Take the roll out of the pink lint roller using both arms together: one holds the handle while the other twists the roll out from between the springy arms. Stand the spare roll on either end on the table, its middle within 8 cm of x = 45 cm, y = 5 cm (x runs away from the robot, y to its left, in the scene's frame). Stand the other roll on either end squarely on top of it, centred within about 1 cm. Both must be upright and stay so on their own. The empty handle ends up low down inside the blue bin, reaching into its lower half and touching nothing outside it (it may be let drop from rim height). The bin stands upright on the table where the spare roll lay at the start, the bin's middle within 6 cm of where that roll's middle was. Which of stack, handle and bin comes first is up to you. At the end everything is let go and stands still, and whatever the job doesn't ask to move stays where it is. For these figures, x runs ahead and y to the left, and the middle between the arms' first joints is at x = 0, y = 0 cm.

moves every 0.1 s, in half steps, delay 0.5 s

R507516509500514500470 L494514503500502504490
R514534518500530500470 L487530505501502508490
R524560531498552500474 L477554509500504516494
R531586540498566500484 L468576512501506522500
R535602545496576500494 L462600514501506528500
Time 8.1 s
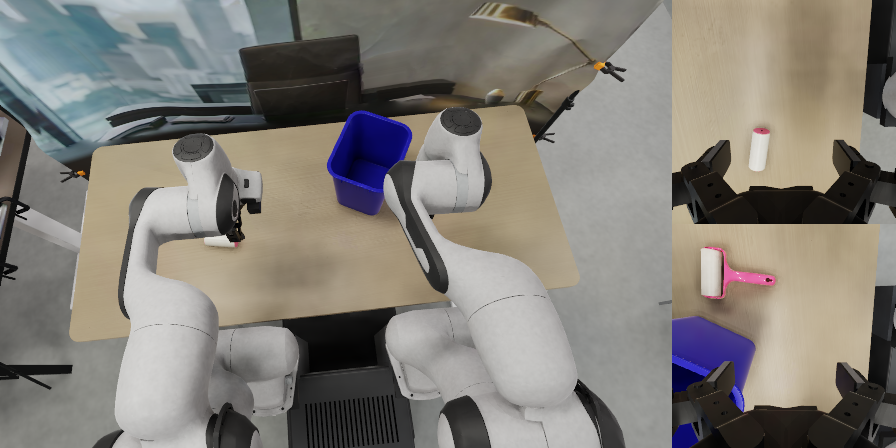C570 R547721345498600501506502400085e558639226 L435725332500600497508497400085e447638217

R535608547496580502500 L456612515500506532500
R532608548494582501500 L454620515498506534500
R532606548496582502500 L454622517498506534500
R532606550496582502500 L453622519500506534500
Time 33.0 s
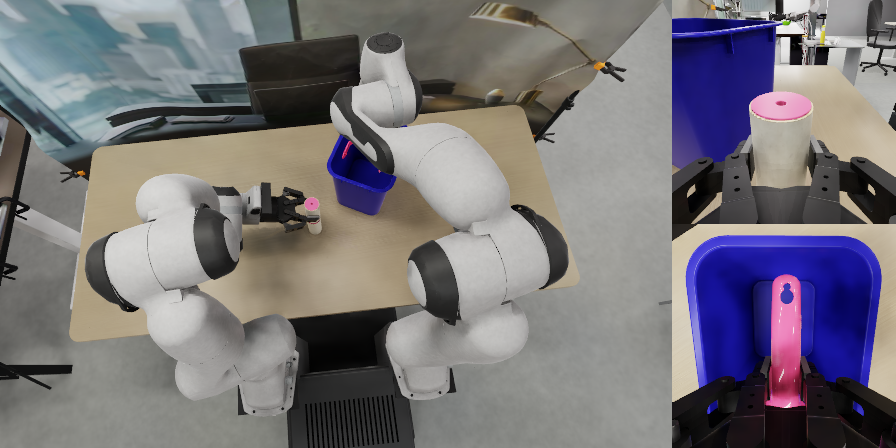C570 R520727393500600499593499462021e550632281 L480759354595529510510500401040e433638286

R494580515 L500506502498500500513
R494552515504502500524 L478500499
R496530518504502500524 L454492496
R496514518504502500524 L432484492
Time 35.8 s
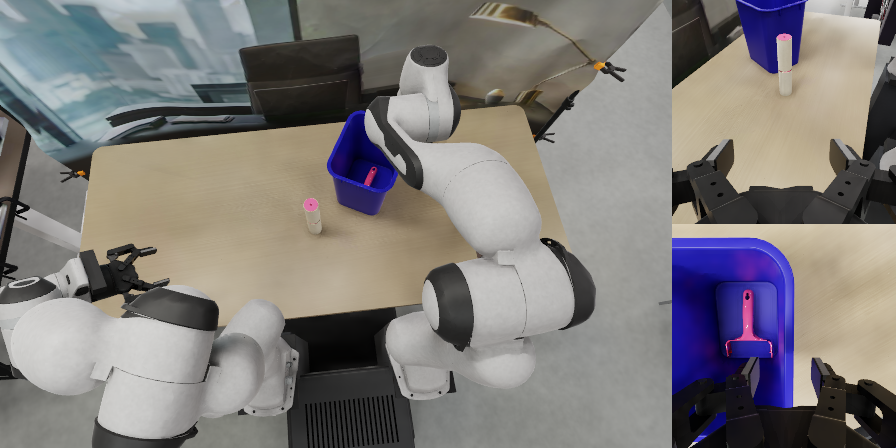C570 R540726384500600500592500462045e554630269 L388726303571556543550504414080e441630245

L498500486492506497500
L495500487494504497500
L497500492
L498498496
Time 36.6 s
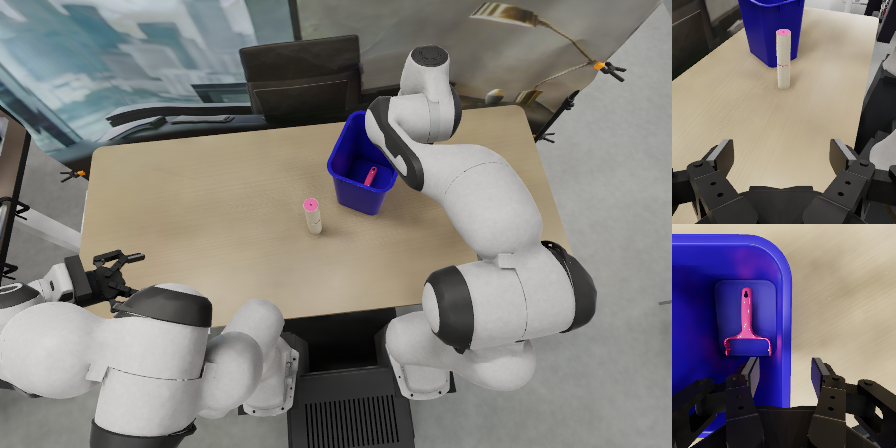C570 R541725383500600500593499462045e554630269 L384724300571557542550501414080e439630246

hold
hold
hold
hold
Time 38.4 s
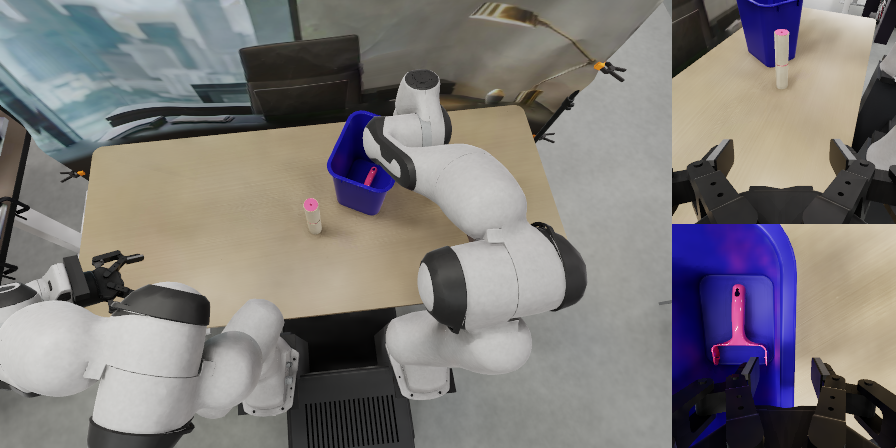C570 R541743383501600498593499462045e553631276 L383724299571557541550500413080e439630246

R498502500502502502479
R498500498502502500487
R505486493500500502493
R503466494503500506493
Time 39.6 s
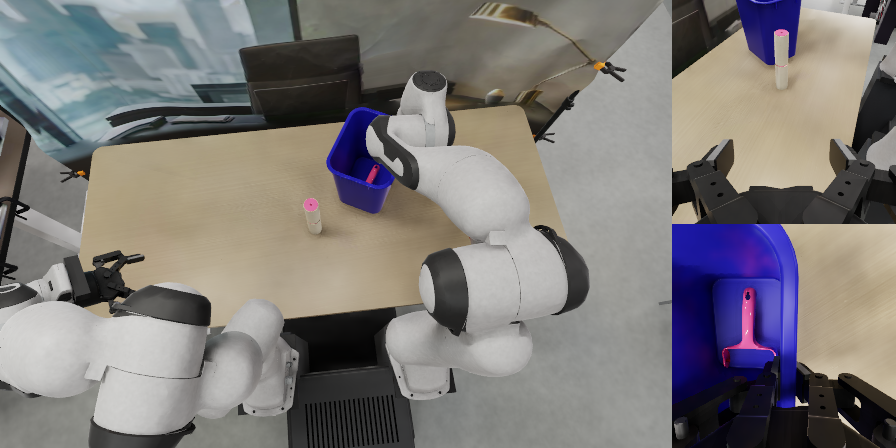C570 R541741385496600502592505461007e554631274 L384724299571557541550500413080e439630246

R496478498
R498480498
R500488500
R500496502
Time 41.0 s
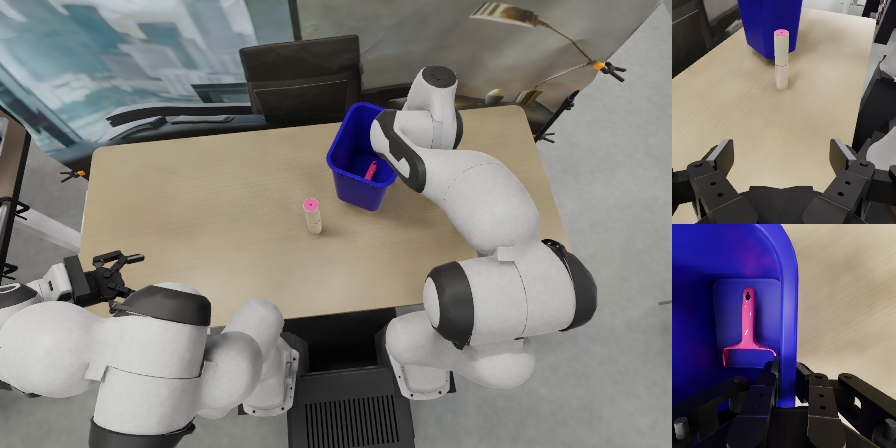C570 R540735384492600503592508462007e554631271 L384724299571557541550500413080e439630246

R329512600496472498493
R323512563496470498493
R320510537498468498493
R325506501498468496493
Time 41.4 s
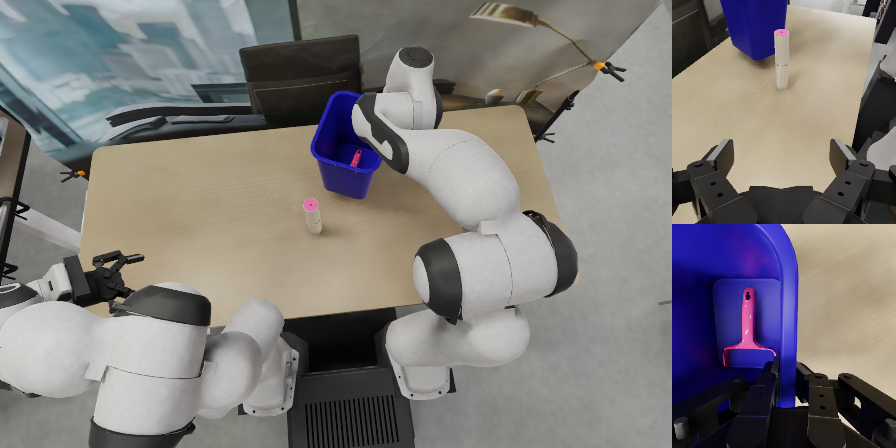C570 R526733396492600504595509471007e551633282 L384724299571557541550500413080e439630246

R332504474500468496493
R341502447501470494493
R350502427501472494493
R360502410503474494493
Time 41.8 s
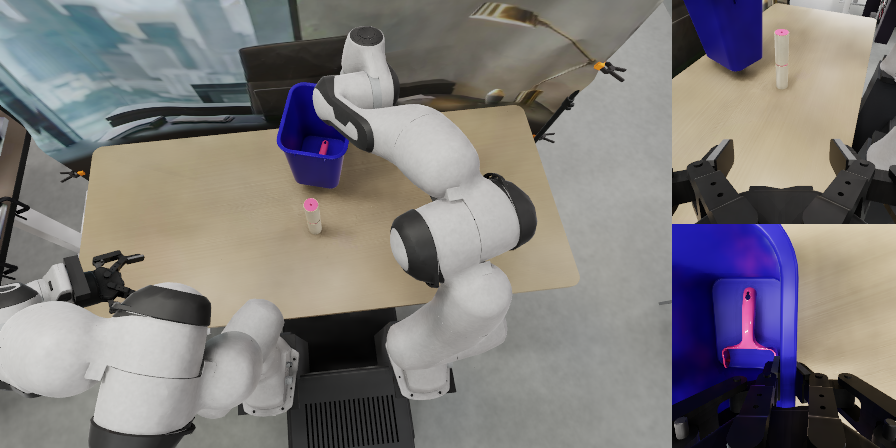C570 R500734407490600501598510486007e544638296 L384724299571557541550500413080e439630246

R365504401502476496493
R374504392502478496493
R381506385502478496493
R389508384505480495493
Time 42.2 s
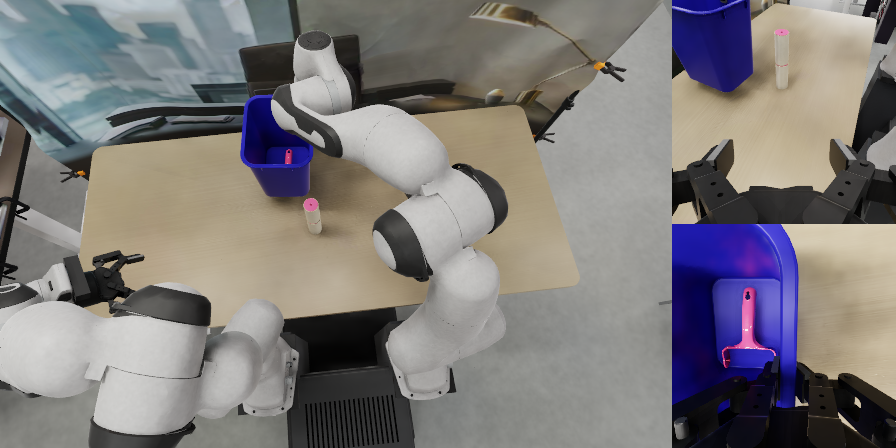C570 R473734401490599499599510504007e537641300 L384724299571557541550500413080e439630246

R395512383505482495493
R403516388504484497493
R408520392504484497493
R421524408506488497493
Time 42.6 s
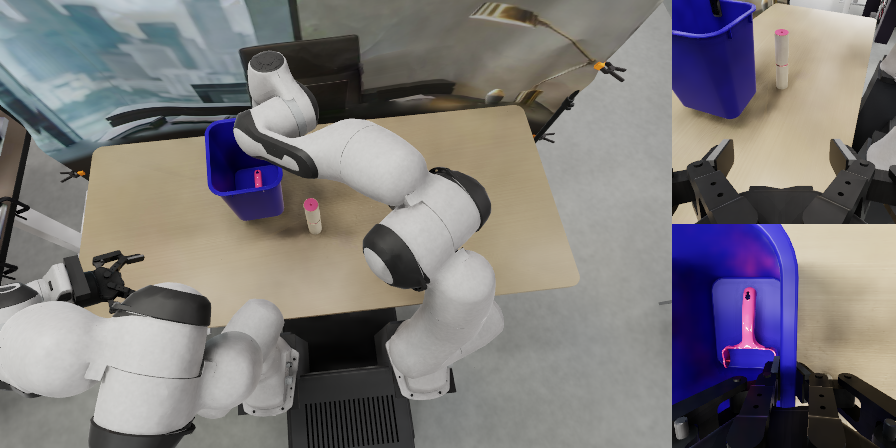C570 R451734384490599496598510519007e532641297 L384724299571557541550500413080e439630246

R427528423506490499493
R447540451506494499493
R465550476506498501493
R482556498506502501493
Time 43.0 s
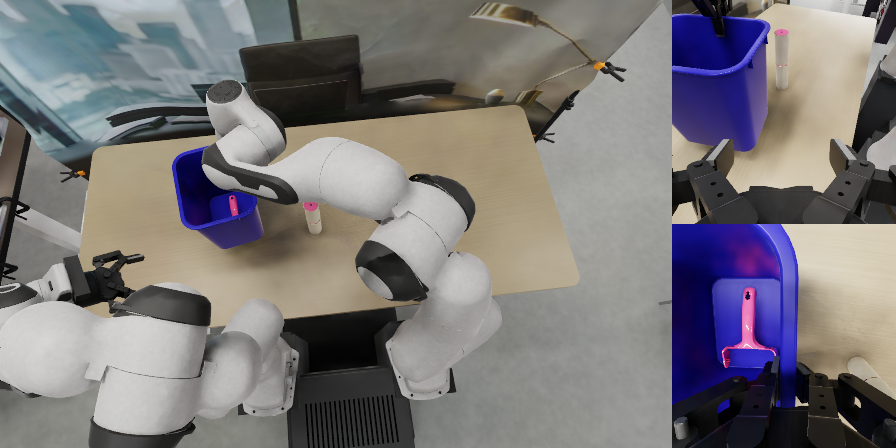C570 R433734365492599495594510531007e527641294 L384724299571557541550500413080e439630246

R491558509506504501493
R495544511506504501493
R495528511506504501493
R497514512508504501540
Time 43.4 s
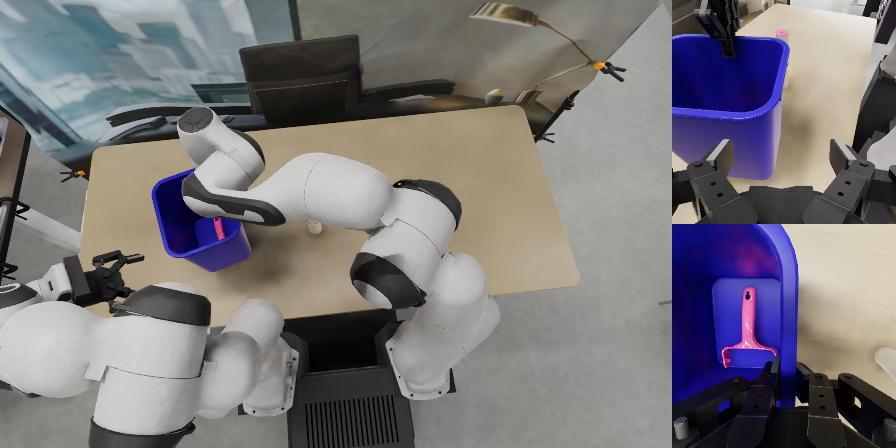C570 R423737351493600494592509539007e524642292 L384724299571557541550500413080e439630246

R497506512508504503540
R497506510508504501540
R501508508506504501540
R505508507504504498540
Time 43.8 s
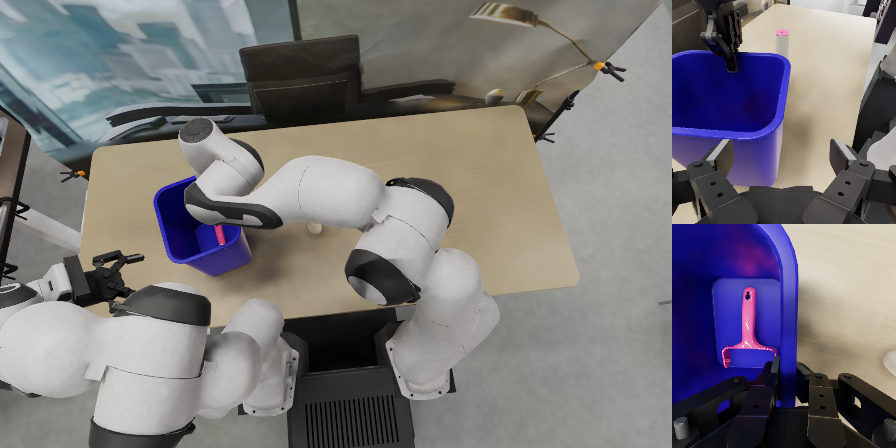C570 R422744350494600493591508540007e522643294 L384724299571557541550500413080e439630246

R510510503502502500532
R514506502502502500523
R516504504500502500514
R514472502500500500505
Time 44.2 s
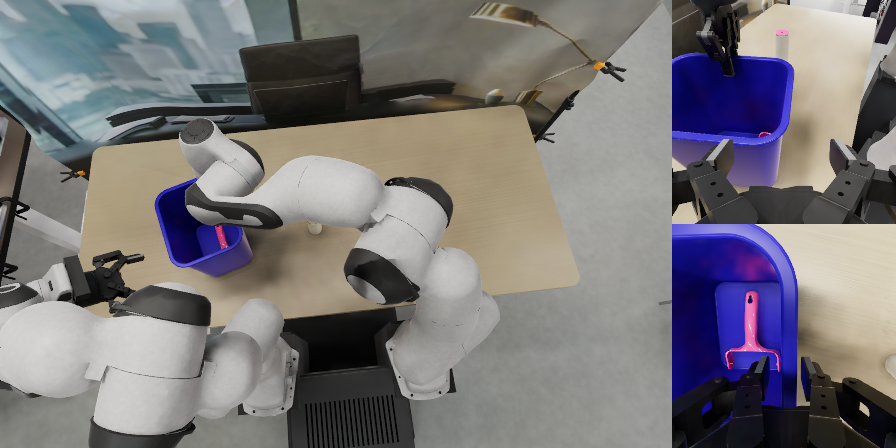C570 R421744351493600495592509539033e522644294 L384724299571557541550500413080e439630246

R512440499
R511404495
R509378491
R507404491
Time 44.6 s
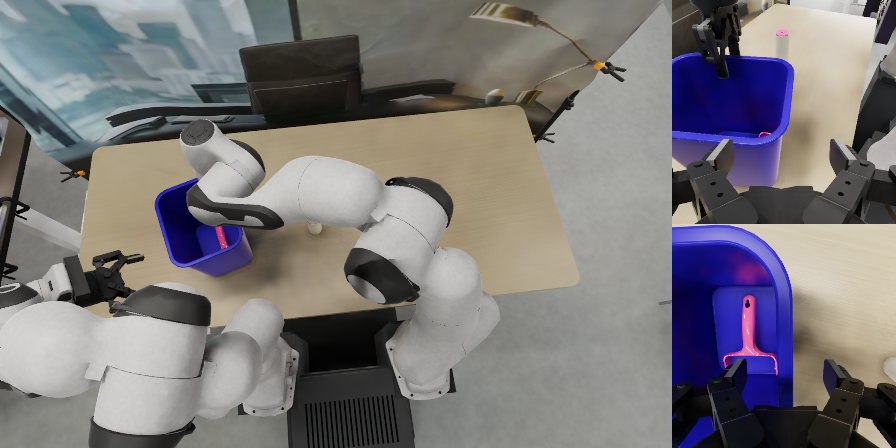C570 R421745353493600496592508538067e522643294 L384724299571557541550500413080e439630246

R503440490
R503478490494500499500
R501502490492500499500
R501508490492500499500
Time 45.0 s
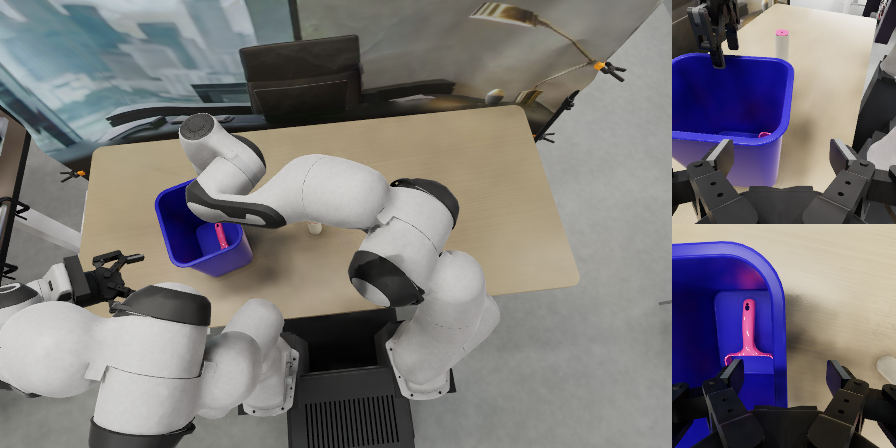C570 R422737354492600498592508538070e524642292 L384724299571557541550500413080e439630246

R501508492492500499500
R499506494492500499500
R498504496
R496500500
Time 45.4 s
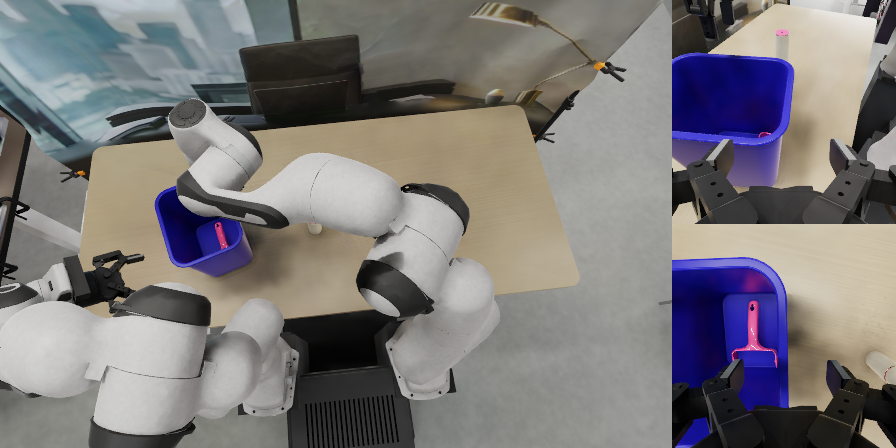C570 R423727354492600500592507538070e527640289 L384724299571557541550500413080e439630246

R494498501
R496496503
R496496502
hold
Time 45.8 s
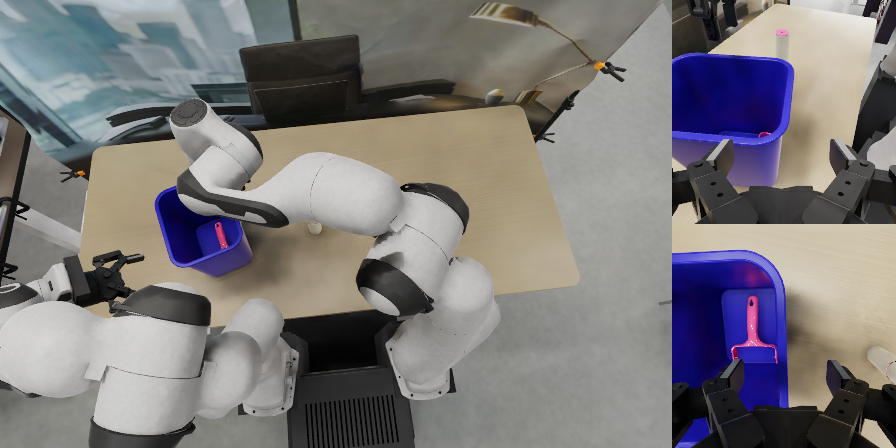C570 R424728352493600498593508537070e526640289 L384724299571557541550500413080e439630246

hold
hold
hold
hold
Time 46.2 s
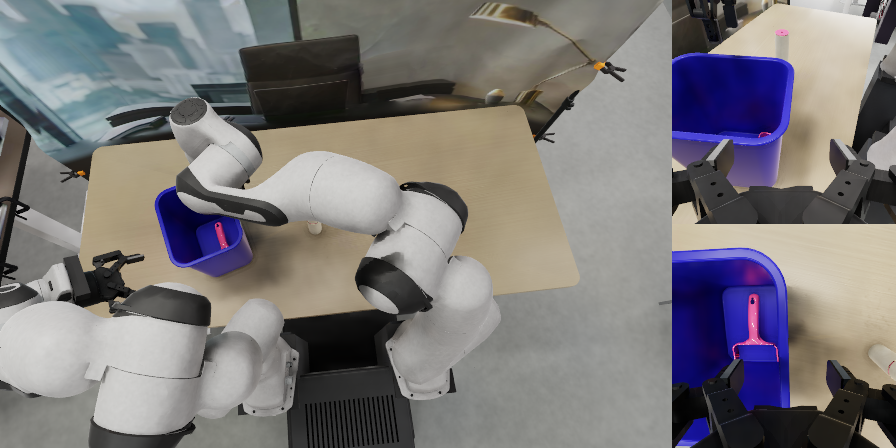C570 R423728352493600496592508537070e526640290 L384724299571557541550500413080e439630246

hold
hold
hold
hold
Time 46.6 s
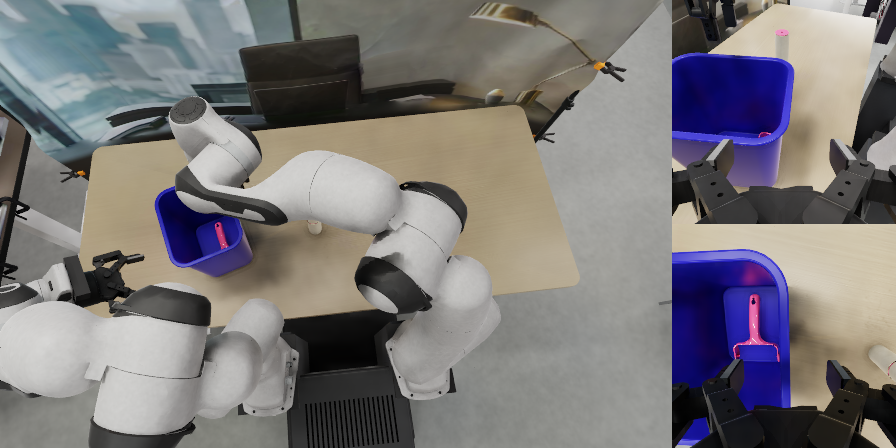C570 R423727353493600496592508538070e526640290 L384724299571557541550500413080e439630246

hold
hold
hold
hold
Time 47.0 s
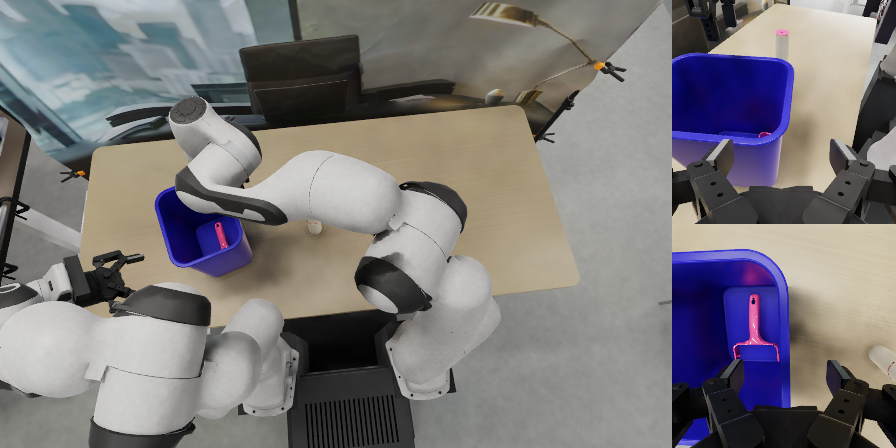C570 R423728353493600496592508538070e526640290 L384724299571557541550500413080e439630246

hold
hold
hold
hold
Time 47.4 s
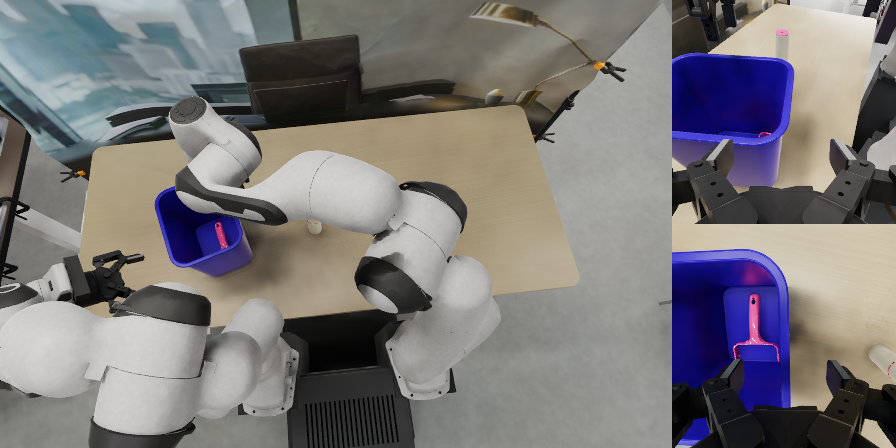C570 R423728353493600496592508538070e526640290 L384724299571557541550500413080e439630246

done
